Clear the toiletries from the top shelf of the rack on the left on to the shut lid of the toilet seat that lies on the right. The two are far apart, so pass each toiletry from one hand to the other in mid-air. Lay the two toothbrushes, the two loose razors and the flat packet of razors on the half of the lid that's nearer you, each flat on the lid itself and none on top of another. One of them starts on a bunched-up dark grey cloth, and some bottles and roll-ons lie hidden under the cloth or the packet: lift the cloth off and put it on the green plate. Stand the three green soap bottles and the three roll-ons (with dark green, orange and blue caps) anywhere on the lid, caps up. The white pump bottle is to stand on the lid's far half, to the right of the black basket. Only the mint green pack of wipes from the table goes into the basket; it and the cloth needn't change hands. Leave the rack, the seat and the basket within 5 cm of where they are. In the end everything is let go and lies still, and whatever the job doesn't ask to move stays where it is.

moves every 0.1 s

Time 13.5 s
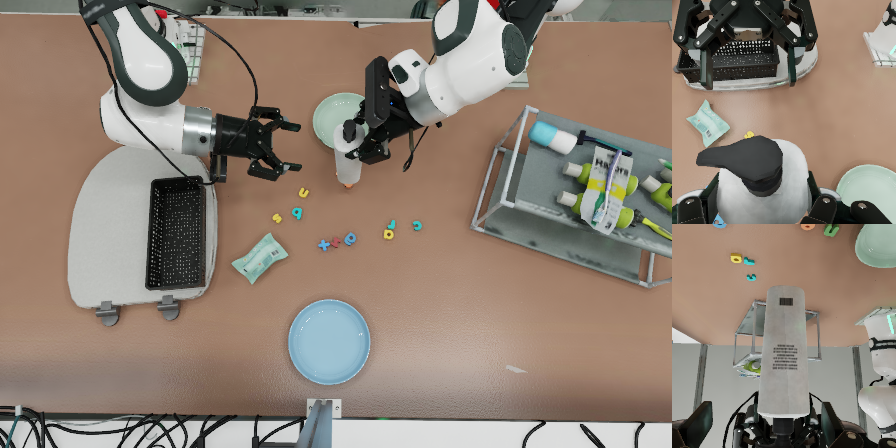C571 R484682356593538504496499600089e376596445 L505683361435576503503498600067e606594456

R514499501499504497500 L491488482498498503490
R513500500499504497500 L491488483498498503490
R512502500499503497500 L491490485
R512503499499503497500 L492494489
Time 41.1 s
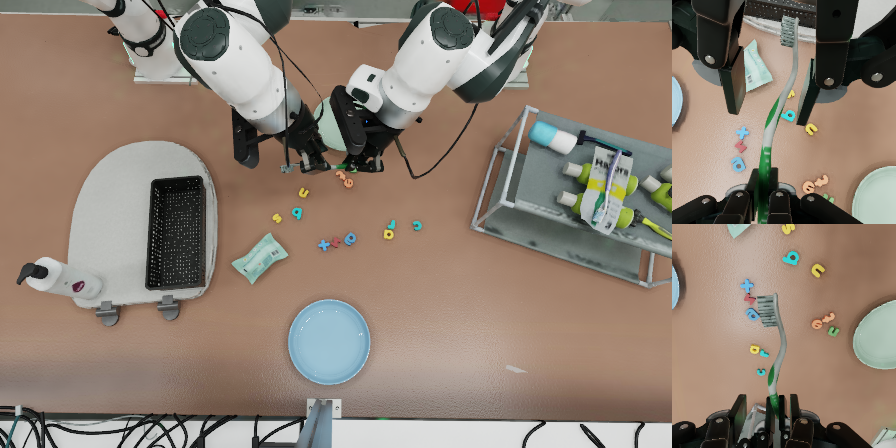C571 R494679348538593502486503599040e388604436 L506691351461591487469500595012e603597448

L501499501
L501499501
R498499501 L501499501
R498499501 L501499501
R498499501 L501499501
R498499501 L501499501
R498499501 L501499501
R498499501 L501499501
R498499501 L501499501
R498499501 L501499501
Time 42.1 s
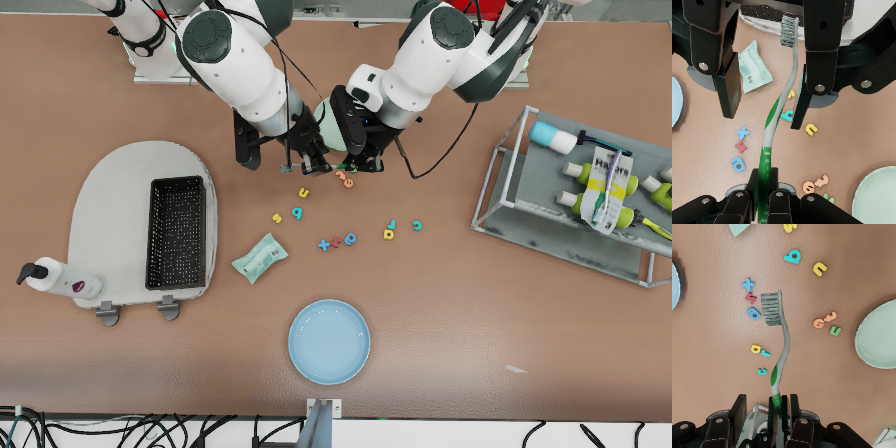C571 R494680347538593502487503599040e388604436 L506691351461591487469500595012e603597448

R498499501 L501500501
R498499501 L501500501
R498499501 L502501502
R498499501 L502501502
R501507502500502500500 L501501501
R504514503500503500500
R506519503500504500500
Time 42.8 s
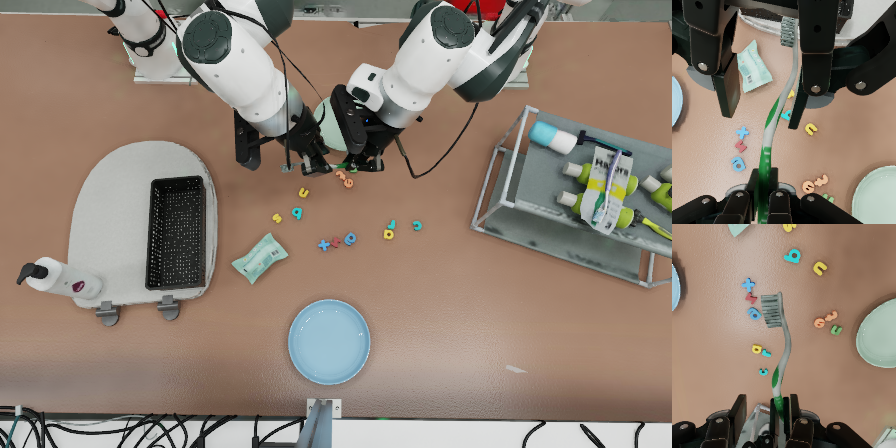C571 R494681347538592502488503599040e388604436 L506691351461591487469500595012e604597448

R506518504
R507518503
R507516502
R507516500
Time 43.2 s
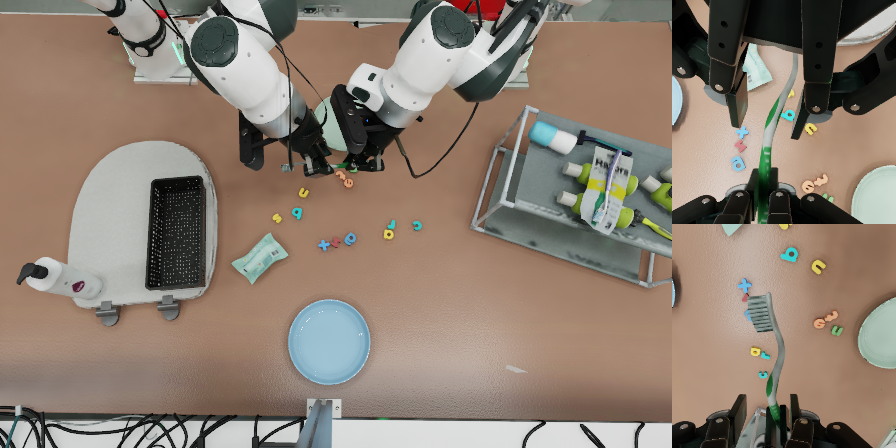C571 R495684348538593501490503599040e389604436 L506691352461591487469500595012e604597448

R508516499
R509517499
R509517499
R509517499
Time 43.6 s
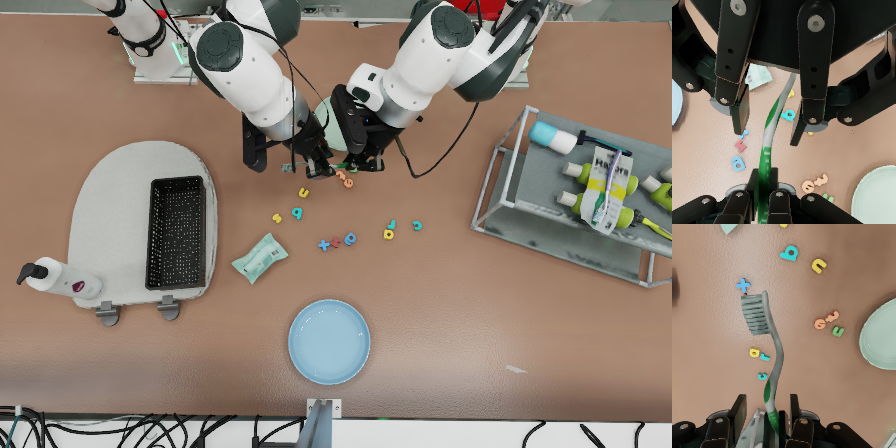C571 R496687349538593501490503599040e389605435 L506691352461591487469500595012e604597449

R507514498
R506511498
R505508498
R505507498
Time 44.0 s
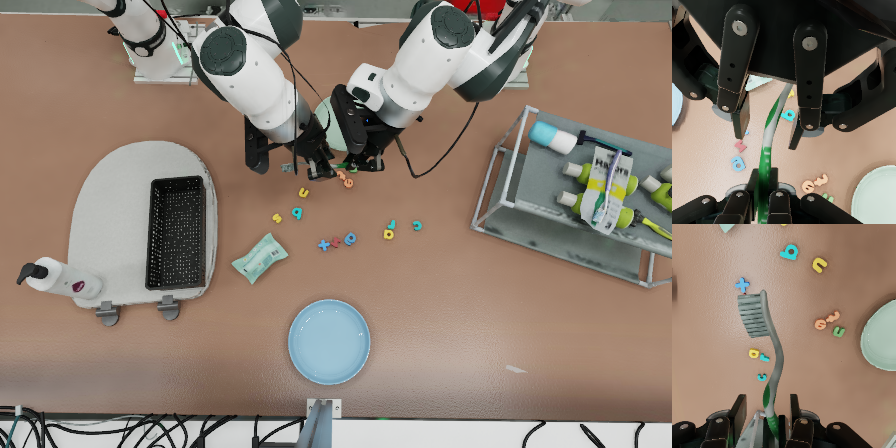C571 R497688349538593501490503599040e390605435 L506691352461591487469500595012e604597449

R505507499500501500460
R505506499500501500460
R504505499500500500461
R502503499500500500477
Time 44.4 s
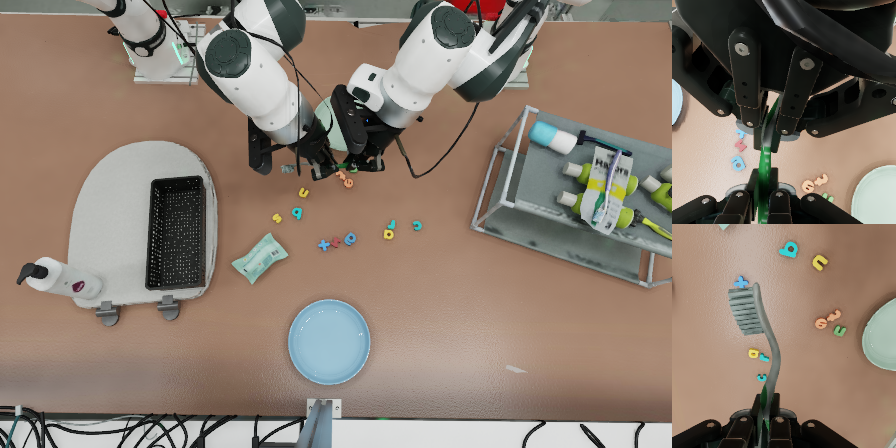C571 R498690349538593501491503600010e390606434 L507691352461591488469500595012e604597449

R500500498500500500490
R500499498500500500490
R500499498500500500490
R500499498
R500499498
R500499498
R499499498
R499500498
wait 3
L499500501500500500523
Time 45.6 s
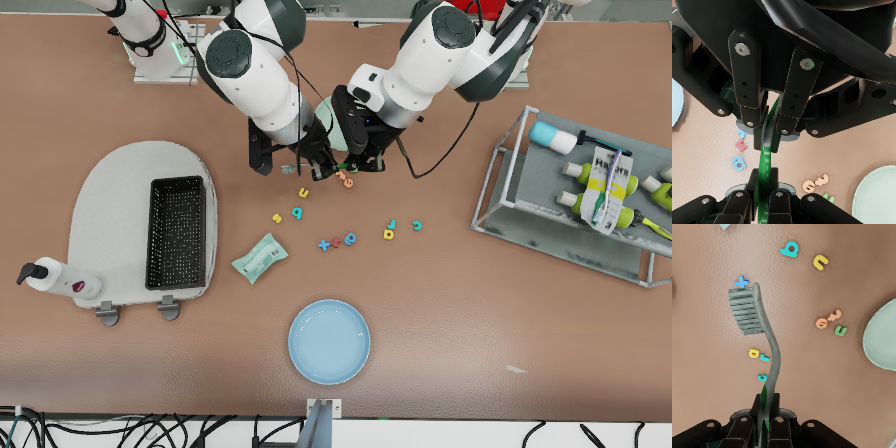C571 R498690348538593501491503600010e391606434 L507691351461591487468500595012e604597449

L499500501500500500523
L499500501500500500523
L500500501500500500512
R503499504
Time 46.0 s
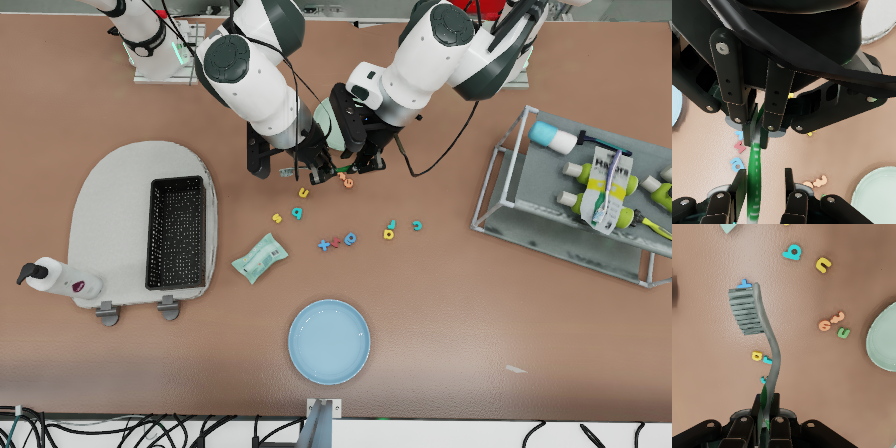C571 R497690347538593500492503600010e391607433 L506690352461591487469500595035e604597449

R503498506 L502502499
R503497506 L502502498
R502498505 L502502498
R500498503 L502502498
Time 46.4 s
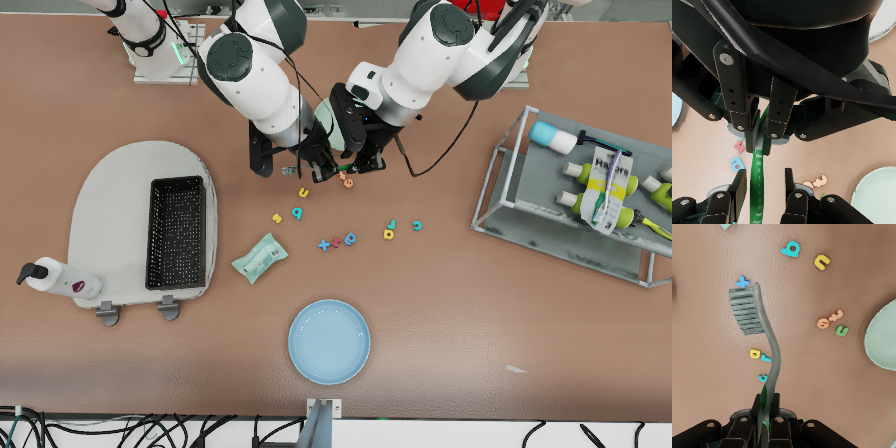C571 R498690348538593501491503600010e391607434 L506690352461591487469500595035e604597449

R499498502 L502502499
R498499501 L502502499
R486508500 L510491500500499499500
R475518500 L518479502
R470523500 L521474503
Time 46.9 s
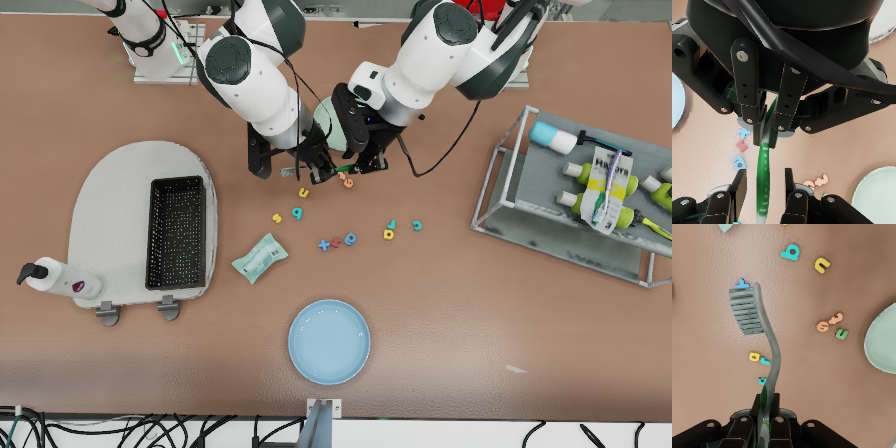C571 R496692347537593501490503600010e390606433 L507689351461591487468500595035e605596450

R460523503 L533476505500497499500
R455519508500501498490 L542482506500495498500
R451514514500501496490 L550489507501494497500
R458507515501501496490 L542495508501495497500
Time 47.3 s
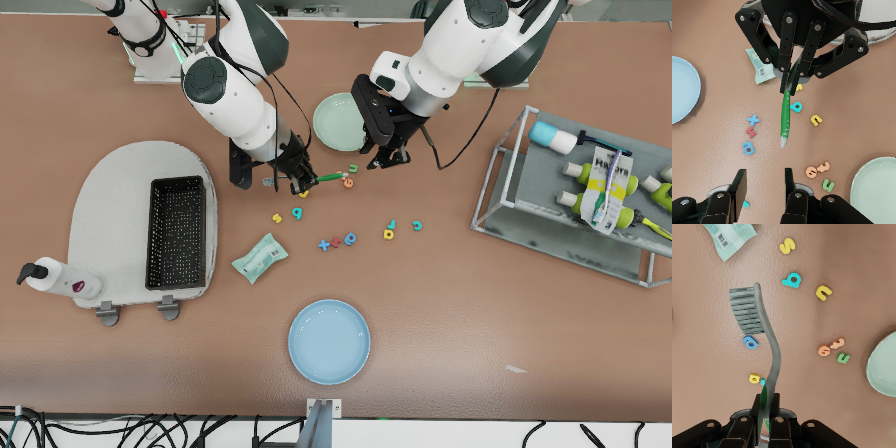C571 R485700346537593501490503599010e387604435 L517683351462591485463500593035e610593455

R456505517501501496490 L543497507501495497500
R455505518500502496490 L544498506500494497500
R452507518500502496490 L549498506500493497500
R459507516500502497490 L542498505500494497500
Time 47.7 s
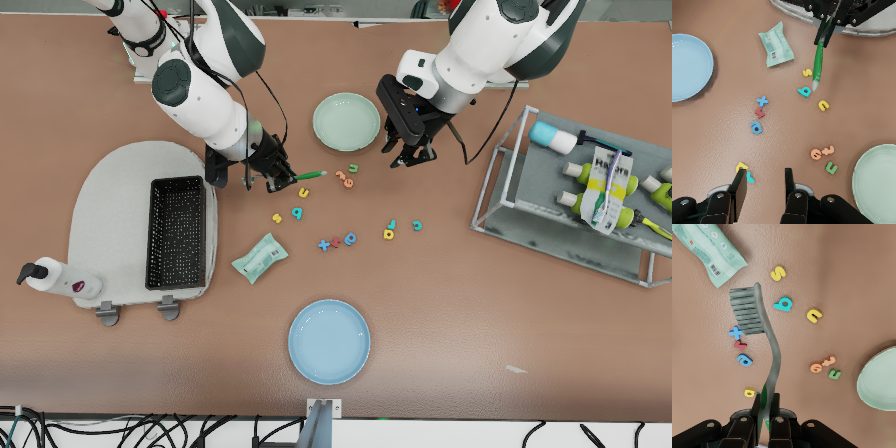C571 R474702348538592502491502600010e382600439 L529683352464592484457499590035e614592459

R457507517500502497490 L544497505500494497500
R457507516500502496490 L545496505500494496500
R452508516500502496490 L549497505500494496500
R459506514500502496490 L542497505500495496500
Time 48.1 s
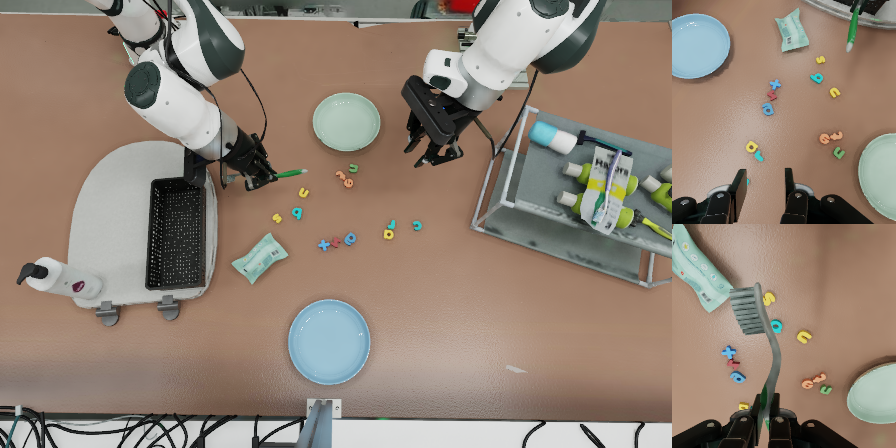C571 R462706351540592503491501600010e378597443 L541683352466592482451499587035e619591464

R456506514499502497490 L543496506500495496500
R456506514499502496490 L545496506500494496500
R452507515499502496490 L549496505500493496500
R459505513499503496490 L542496505500495497500
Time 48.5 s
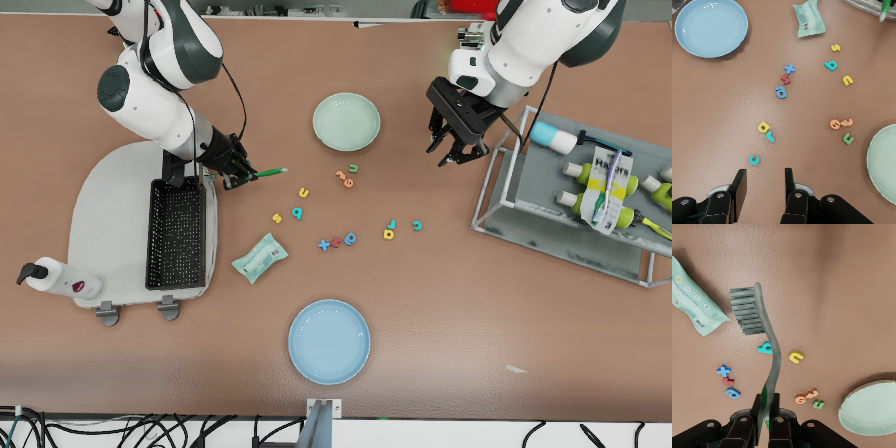C571 R451709353541591503491501600010e375595447 L552682352469593481445499584035e622590468

R457505513499503497490 L543496505500495497500
R457505514499503496490 L544496506500495496500
R453506515499503496490 L549496505501494496500
R460504513499502496490 L541496505500495496500
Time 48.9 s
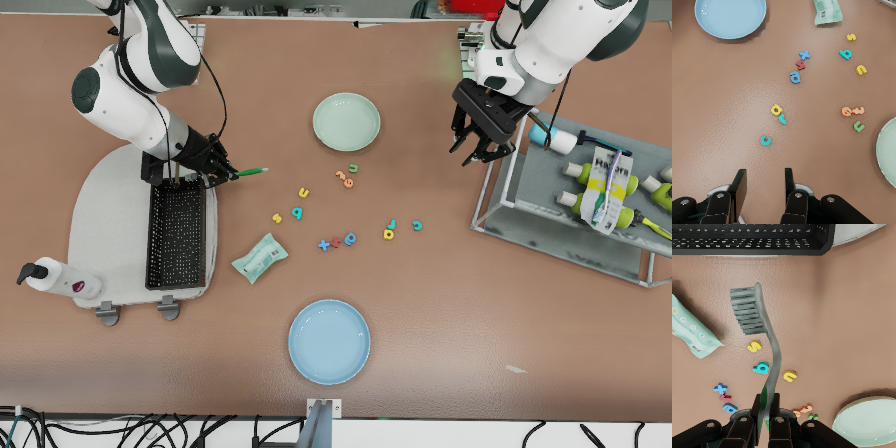C571 R439712355542591503492501600010e372594451 L564682352471594480440499580035e626590473

R458505513499503496490 L542496505500495497500
R458504514499502496490 L543496505500494497500
R454506516500502496490 L548496505501493496500
R462503514500502496490 L541496505501495496500
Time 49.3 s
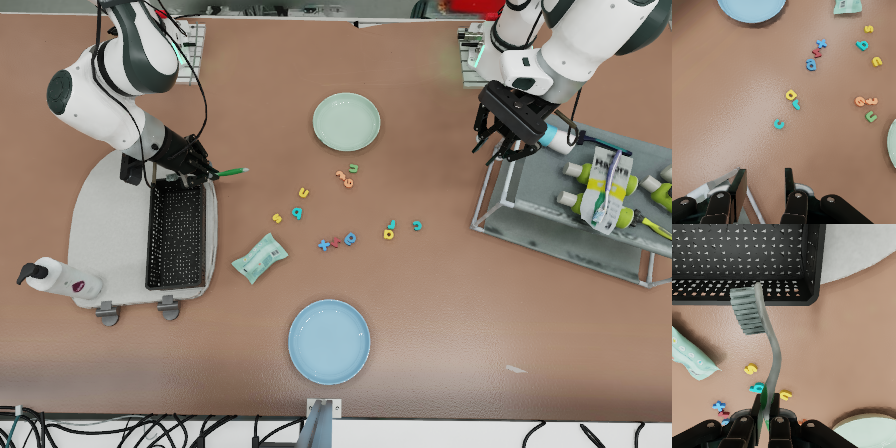C571 R427716357543590503492501600010e370593453 L576682352474594479435499576035e628590476

R461503515500503496490 L542495505500495497500
R460503515500503495490 L543495505500494497500
R456504517500502495490 L548496505501494496500
R463502515499502495490 L540496506501495497500
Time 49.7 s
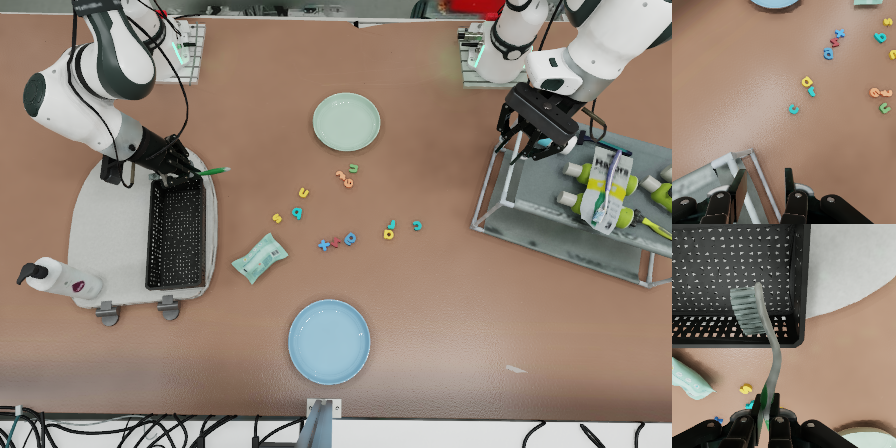C571 R415719359544590503493500600010e368592454 L588682352476595479430498571035e630590480

R463502515499502495490 L541495505501495497500
R463503515499503495490 L542495505500494497500
R459504517499503495490 L547495505500494496500
R466502515499503495490 L540495505500495496500
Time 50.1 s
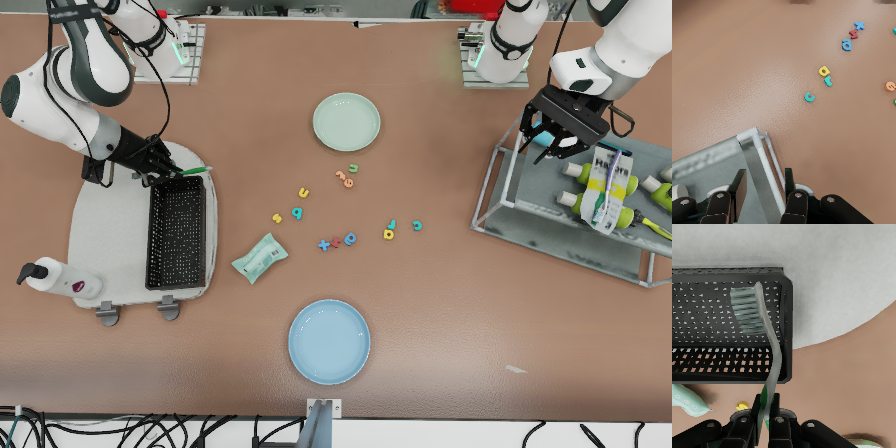C571 R403722361545589503493500600010e365592455 L600681353479595478425499567035e631590482

R464502515499503495490 L541495506501495497500
R463502514499502495490 L542495505501495497500
R459503515499502495490 L547495505501494497500
R467501513499502495490 L540496504501495497500
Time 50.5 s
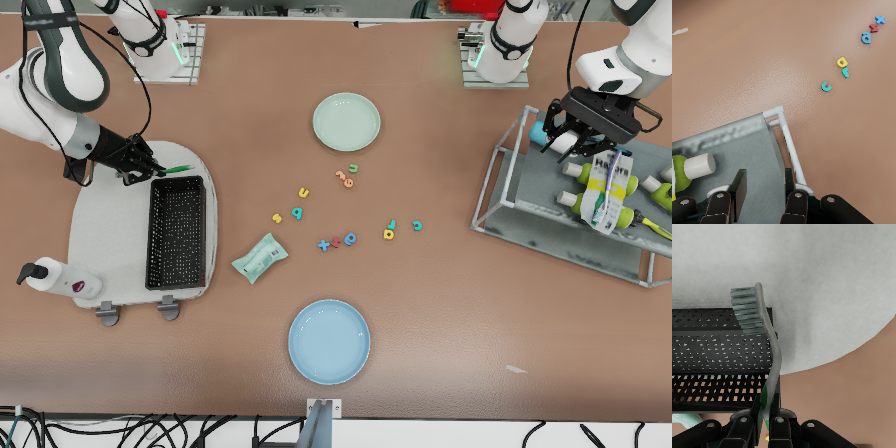C571 R391725364547588504494499600010e363592455 L611681353481596478421498561035e632591484

R465503513499503495490 L541495505501495496500
R464504513499502496490 L542495505501495496500
R459506514499502496490 L546495504501495496500
R466506512499502496490 L539494504501496497500
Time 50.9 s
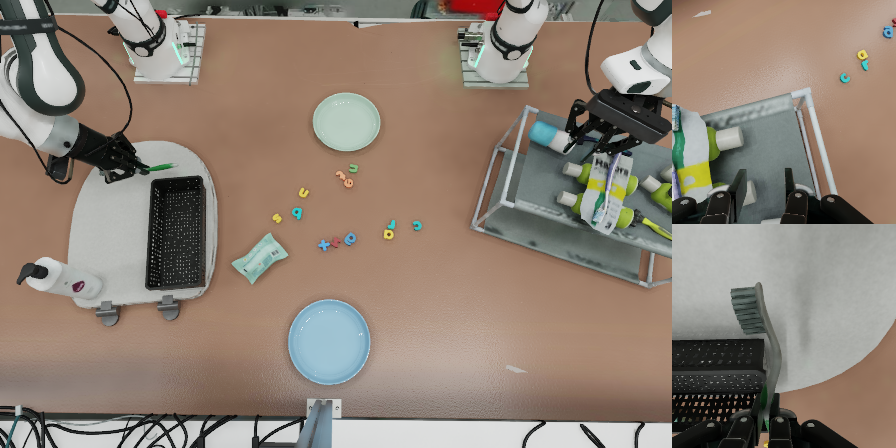C571 R380727366549587503495500600010e361592455 L623681354484596478417499555035e632591485

R464508512499502497490 L540493504501496497500
R462510512500501497490 L542493503501496497500
R460512513500501497490 L545492502501495497500
R464512511 L540492501501496497500
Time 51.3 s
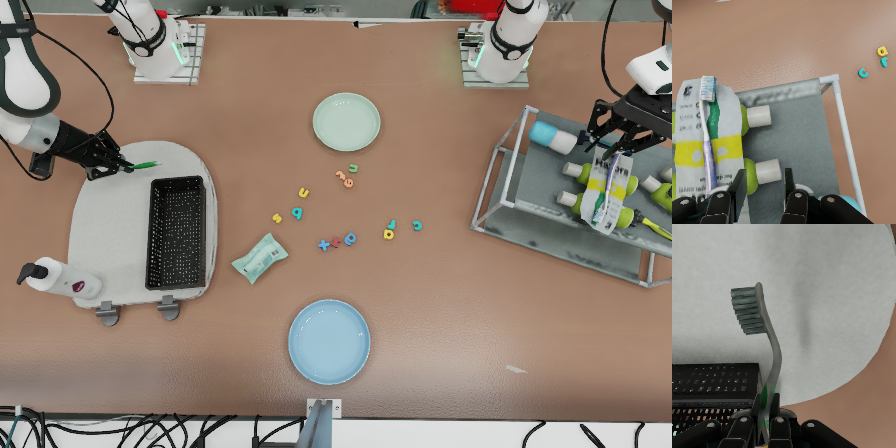C571 R369728368551586501497501600010e359592455 L634681354486596478413498549035e633591486

R469516510 L537492501502497496500
R477519508 L532492500502499496500
R482519506 L529493499502499496500
R485518504 L526494498501500497500
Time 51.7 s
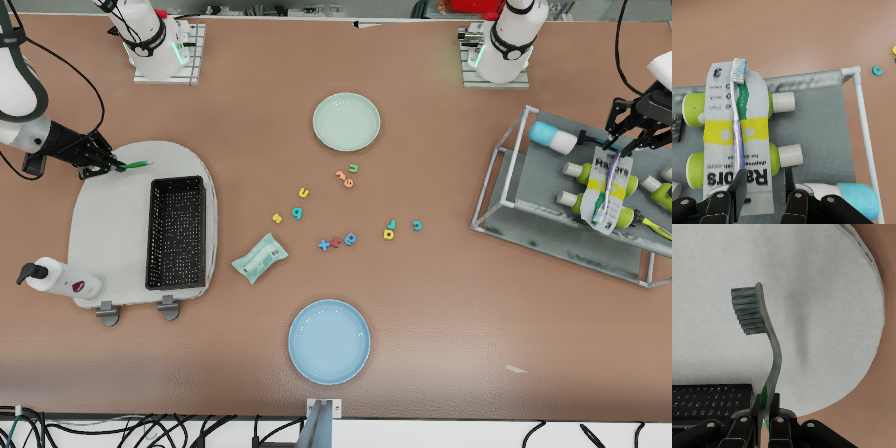C571 R363732371552585502497500600010e357593452 L642680355487597478411498545035e633591486

R486516502501500499490 L524495498501500497500
R486514500 L521497498502501497500
R487512500 L519497498502501496500
R488511499 L518497497502502496500
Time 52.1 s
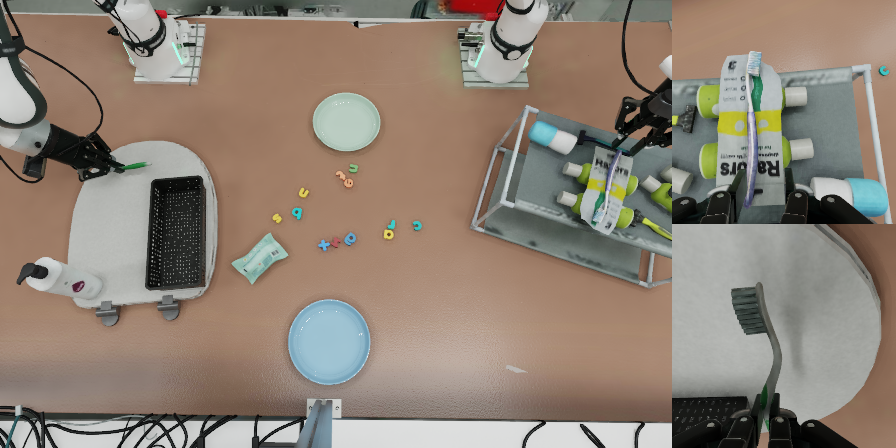C571 R361736371552585503497499600010e356594449 L646680356487597478409498542035e633591486

R489510499 L518497496502502496500
R489510499 L518497496502502496500
R491508499 L516498496502502496500
R492506499 L514498496502502496500
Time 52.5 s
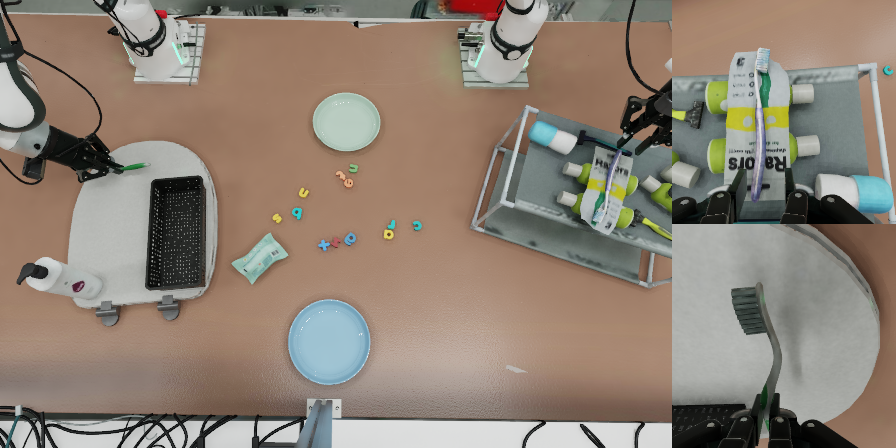C571 R359737372552585503496498600010e356595447 L648679356488597478409498541035e633591486

R494505498 L511499495502503497500
R495504498 L510499495502503497500
R495503498 L510499495502503497500
R495503498 L509499495502503497500
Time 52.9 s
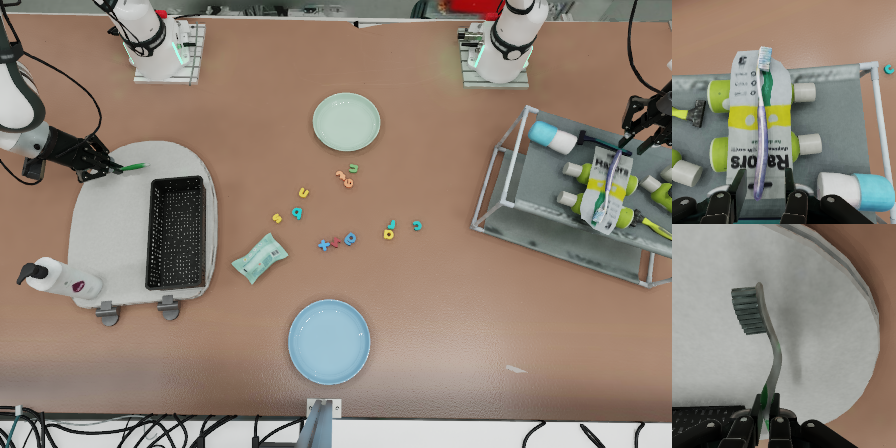C571 R359738372552585503496498600010e355595447 L649679356488597478409499542035e633591486

R496503498 L508499495502502497500
R497503498 L506500496501502497500
R499502498 L503501497
R501501498
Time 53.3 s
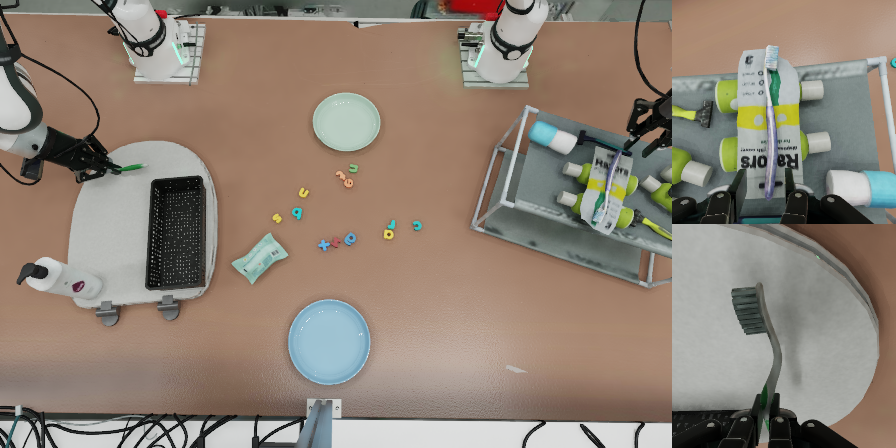C571 R357739372552585503497499600010e355595446 L651679354491597480410500543035e633591483

R502500498
R502499499 L499499502
R502499499 L499498502
L499498502
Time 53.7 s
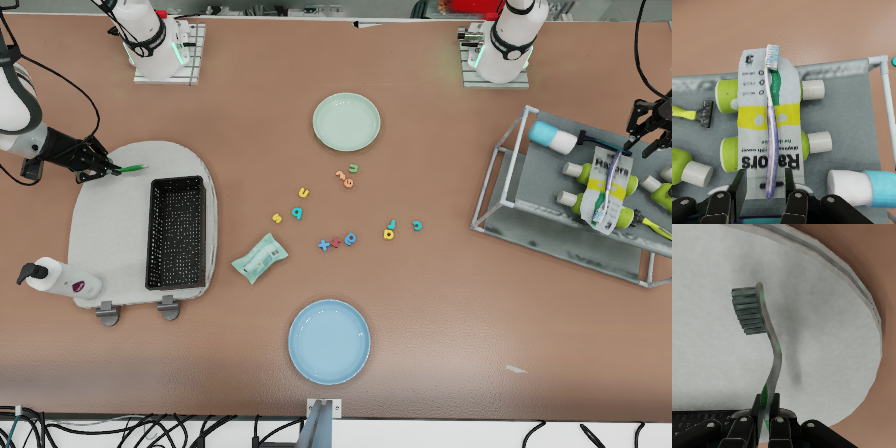C571 R357739371553585502497499600010e355595446 L651679354491598480410500544035e633591483

L498498502
L498498502
L499498502
L499499502
L499499502
L499499502
L499499502
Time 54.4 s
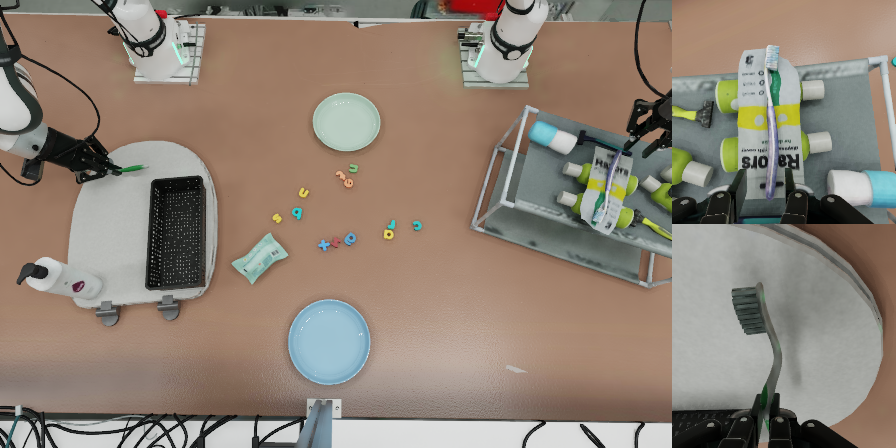C571 R358739371553585502497499600010e355595446 L651679354491597480410501544035e633591483

L499499502
L499500502
L499501502
L499502502
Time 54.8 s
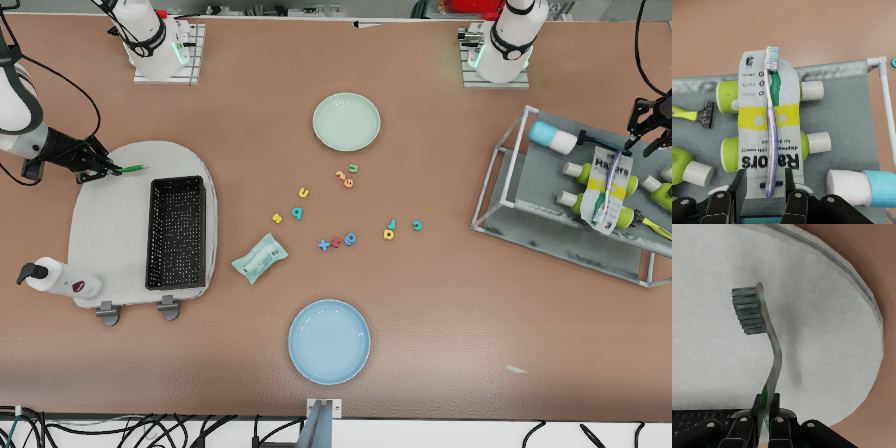C571 R358739371553585502497499600010e355595446 L651678355491597479410501544035e633591484

L499502501
hold
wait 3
R498507501 L498512498
R496514501 L497522496
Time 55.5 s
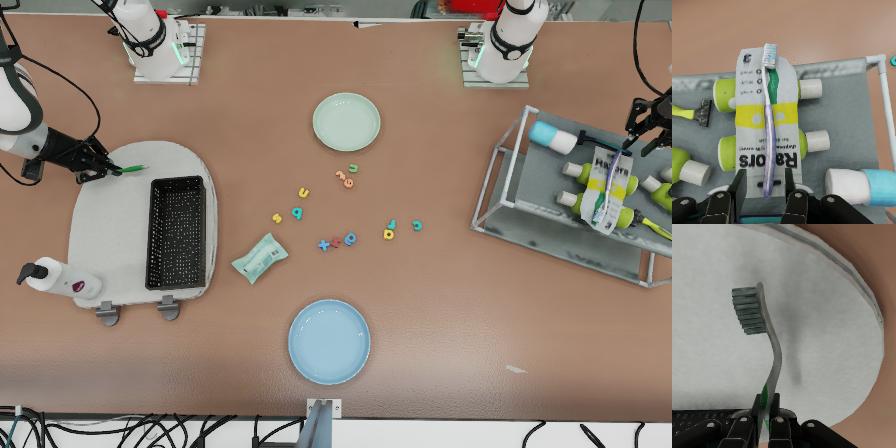C571 R358739371553585502497500600010e355595446 L651680355491597480410501544035e633591484

R495519501500499500490 L496529495
R495519502 L497525494
R498520503 L497524492
R500518501 L498521489
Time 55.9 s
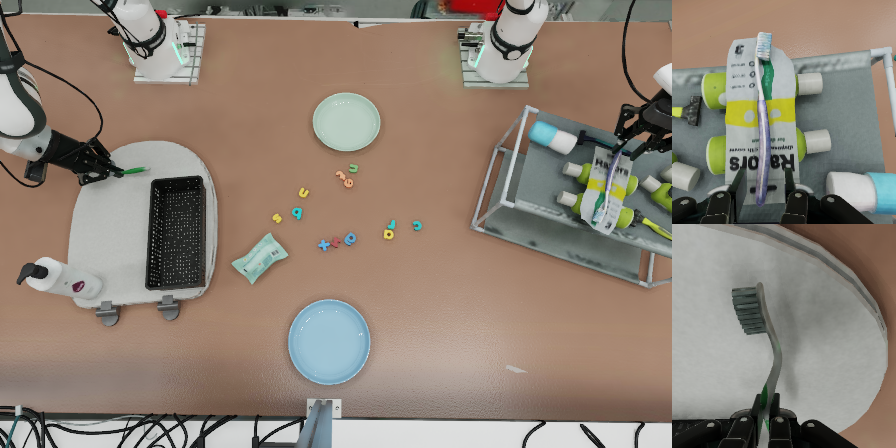C571 R357742371553585502497500600010e355596443 L650685356491597479410501544035e633591484

R502516500 L498521488
R503514499 L498520487
R503513499 L498519487
R503512499 L498517487
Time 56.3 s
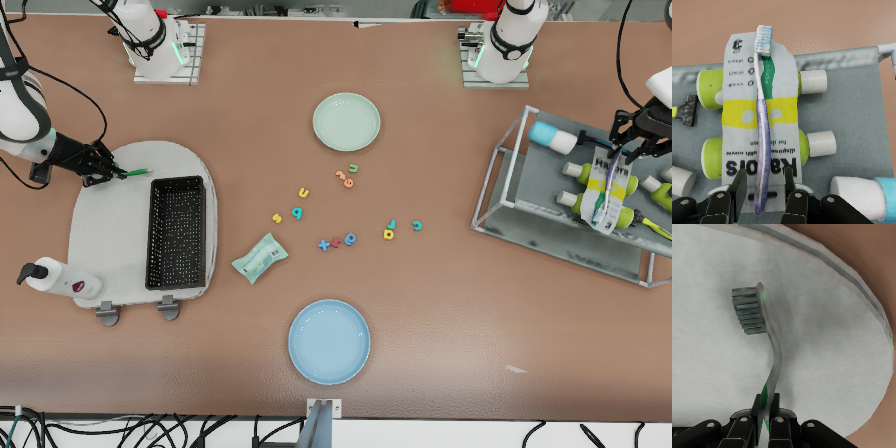C571 R358745371553585502497500600010e355597441 L650690356492597479410502543035e633590482

R503512499 L497516487
R502512500 L496516487
R502511500 L496515488
R501510500 L496512488
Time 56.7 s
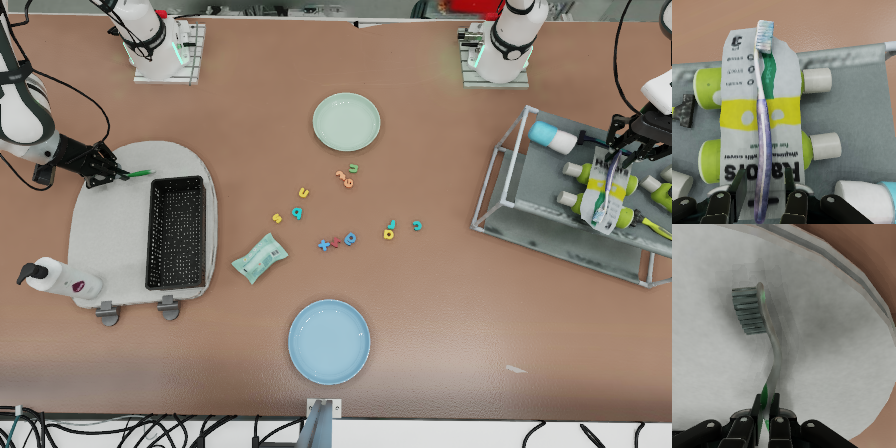C571 R359747371553585502497500600010e355598440 L650692355492597479410502543035e632590480

R500508500 L496509489
R500507500 L496507489
R500506499 L496506489
R500506499 L496506489
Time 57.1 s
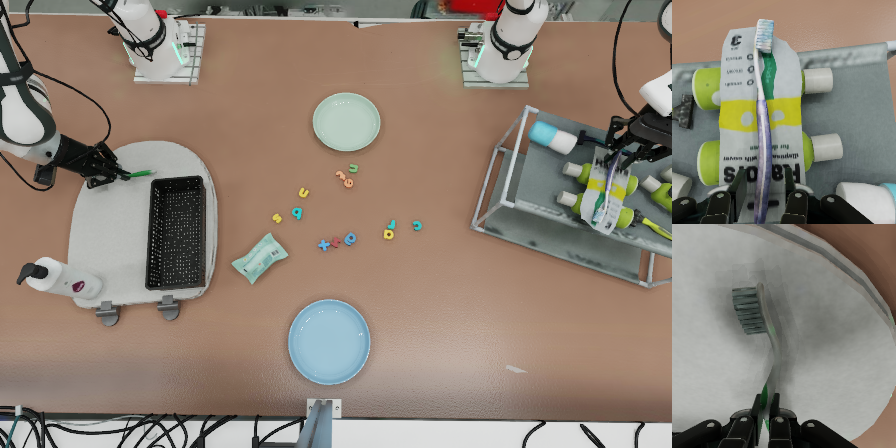C571 R359747372553585502497500600010e355598439 L650693355492597479410502543035e632590479

R499506499 L496506490
R499504499500499499514 L498504491501501502466
R499502498500499499512 L500501493501501502466
R499500498500500499512 L502499495500500501467
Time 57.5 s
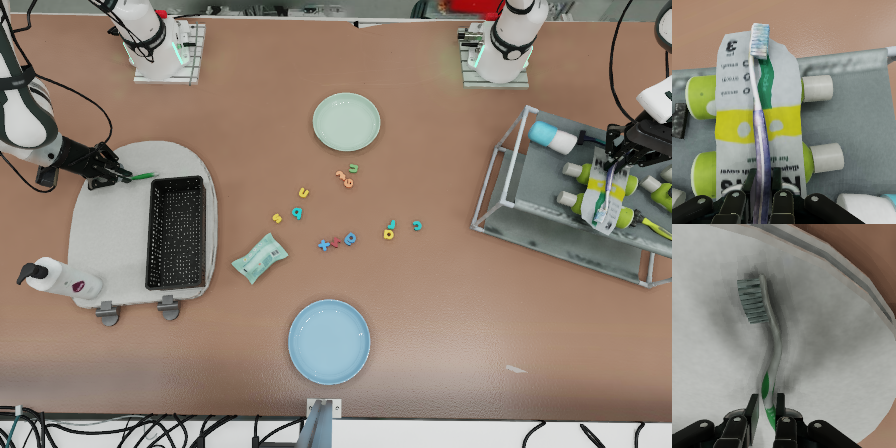C571 R359749371553585502496500600021e355599438 L649695352491597479410501544014e632590476

L501498499500500501484
L500499502500500500488
R500498501 L499498503500500500488
R500498502 L499498503500500500488
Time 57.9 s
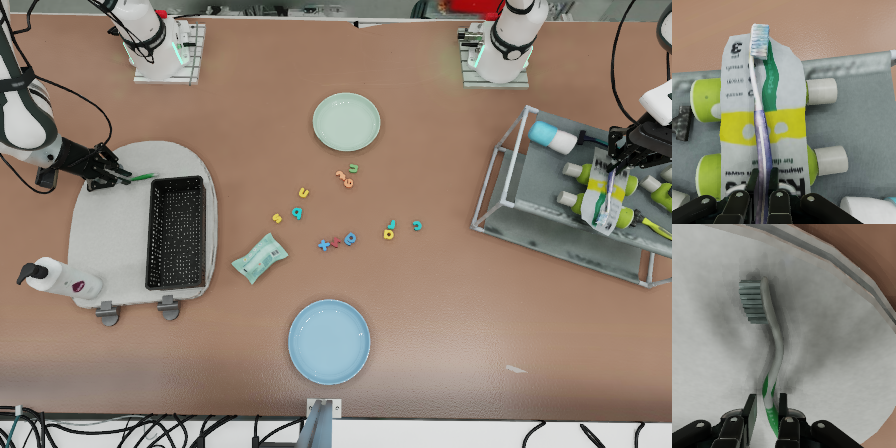C571 R359749371553585502496500600022e354599437 L650695351491597479410501544012e632590475

R500498502 L499498503
R500498502 L499498503
L499498503
L499498503
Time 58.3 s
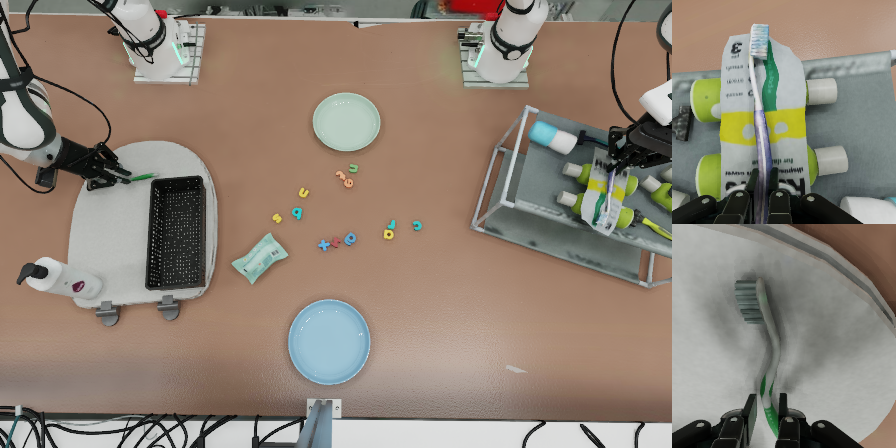C571 R359749371553584503496499600022e354599437 L650695351491597479410501544012e632590475

L499498503
L499498503
L499498503
L499498503
L499499503
L499499502
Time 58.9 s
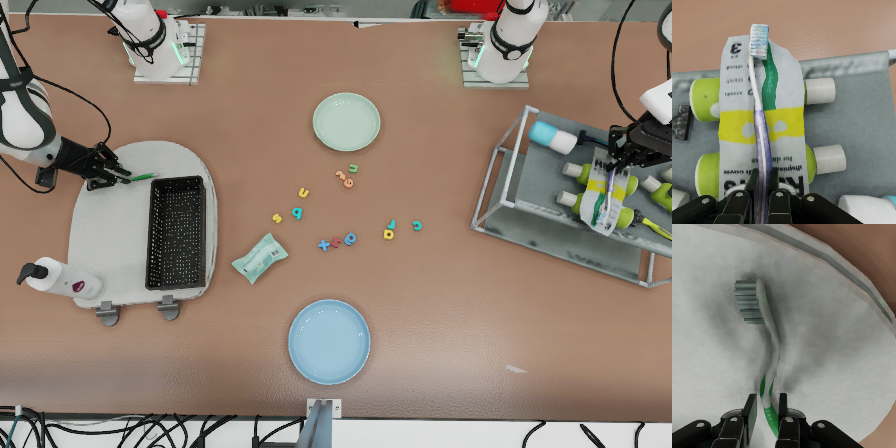C571 R359749371553584503496499600022e354599437 L649694352490597479410500544012e632590476

L500500502
L500501502
L500502502
L500502502
hold
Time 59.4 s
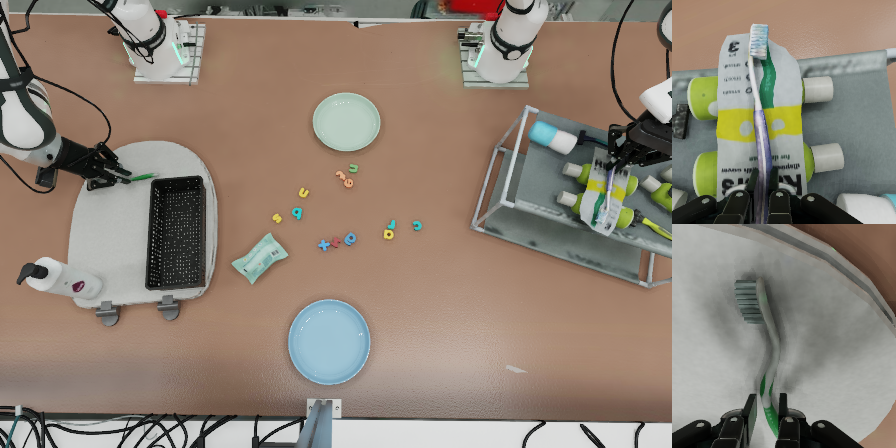C571 R359749371554584503496499600022e354599437 L649694352490597479410500544012e632590476

hold
hold
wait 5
L502500499
R501482501 L498483499500501500490
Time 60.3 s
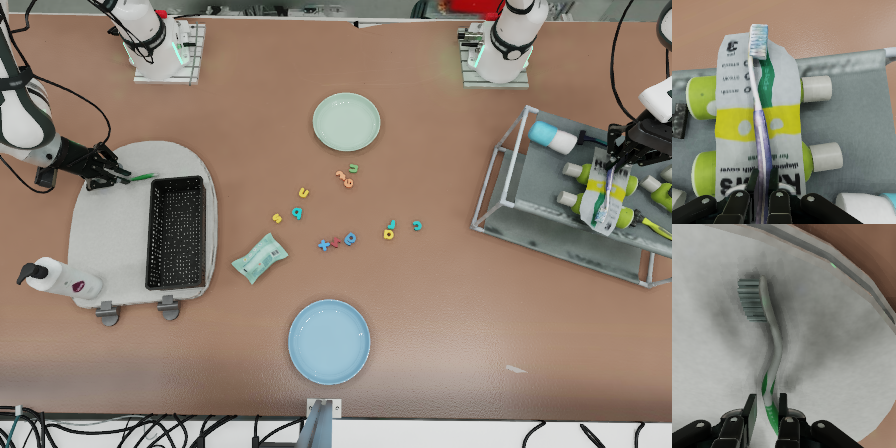C571 R359748371554584502496500600022e354599439 L649694353490597479410500544012e632590477

R502463501 L494466499
R511453499500500501500 L479466499500505500490
R517450500501500503500 L467472501500508501490
R524453502502500504500 L457483501500510501490
